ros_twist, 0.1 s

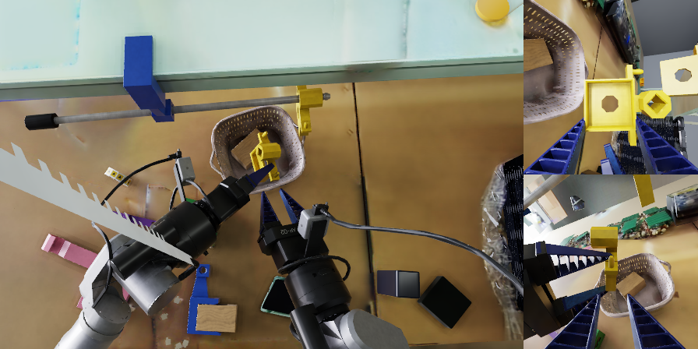R 392 -20 204, 89 34 -29, 22 -90 -38, 36. L 432 1 209, 67 -64 -37, 14 -38 91, 62. Camera 253 2 924, 24 0 -97, 0 -100 0

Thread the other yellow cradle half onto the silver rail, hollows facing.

right_twist: {linear: {x: 0.000, y: 0.000, z: 0.000}, angular: {x: 0.00, y: 0.00, z: 0.00}}
right_gripper: {position: 0.037}
left_twist: {linear: {x: -0.002, y: -0.011, z: 0.001}, angular: {x: -0.02, y: 0.00, z: 0.02}}
left_gripper: {position: 0.020}
